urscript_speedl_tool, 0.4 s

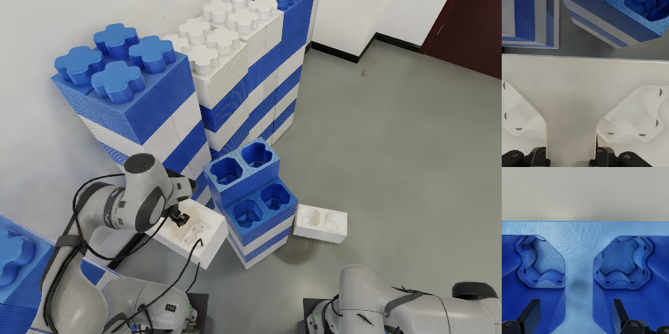R 646 1519 63, -1 100 1, -50 0 -87, 70. L -262 856 348, 0 100 0, 89 0 -46, 28. Camera 1752, -1 83 55, 100 1 0

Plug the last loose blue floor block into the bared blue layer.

speedl(in_tool([0.012, 0.002, 0.085, 0.01, 0.00, 0.05]), a=5) # right
rq_move(54) # right
speedl(in_tool([0.000, 0.000, 0.000, 0.00, 0.00, 0.00]), a=5) # left
rq_move(254) # left
